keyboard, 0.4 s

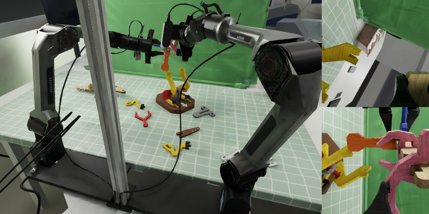R 72 204 753, -18 44 88, 11 -88 47, 65. L 15 278 915, 90 28 32, 12 -89 45, 24. Camera 531, 0 54 84, 100 0 0

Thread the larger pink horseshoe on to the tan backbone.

R> a2 f3 w7 x42 L> a1 x24
